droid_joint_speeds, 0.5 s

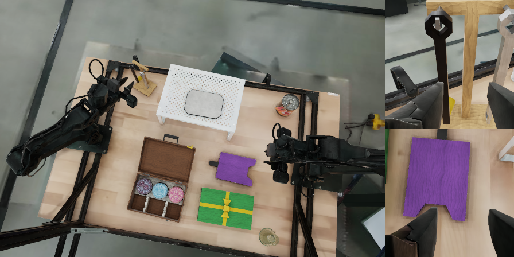R joints 2 54 59 -66 1 1, -1 -244 218, 0 46 -89, 100 0 0, 34. L joints 56 32 8 2 -11 -2, 235 336 149, 86 -38 -36, -41 -91 -3, 29. Camera -198 -5 1147, 27 4 -96, 16 -99 0

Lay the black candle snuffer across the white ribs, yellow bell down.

[0.00, 0.00, 0.00, 0.00, 0.00, 0.00, 0.58, 0.09, 0.19, -0.02, 0.24, 0.02, -0.01, 0.65]
